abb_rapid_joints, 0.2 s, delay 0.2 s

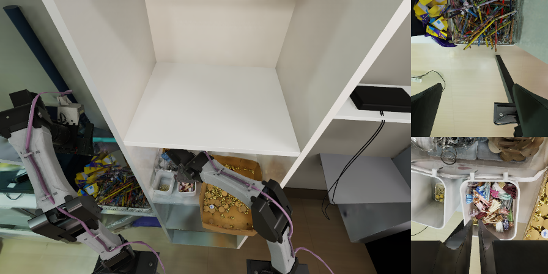R joints 54 116 99 -43 14 48, 304 105 150, 48 24 -84, 9 -97 -22, 7. L joints 37 97 126 -92 16 33, 273 447 351, 50 3 -86, 0 -100 -3, 87. Camera -93 0 899, 64 3 -77, 7 -100 2
T_ROB_R: MoveAbsJ [53.8,116.0,99.2,-43.3,14.4,48.0], vmax, fine, tool0;
T_ROB_R: g_MoveTo 7.1;
T_ROB_L: MoveAbsJ [36.6,97.0,125.5,-92.3,15.9,33.3], vmax, fine, tool0;
T_ROB_L: g_MoveTo 87.0;

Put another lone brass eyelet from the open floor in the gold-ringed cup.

T_ROB_R: MoveAbsJ [59.7,123.3,112.4,-48.7,17.3,59.3], vmax, fine, tool0;
T_ROB_R: g_MoveTo 0.4;
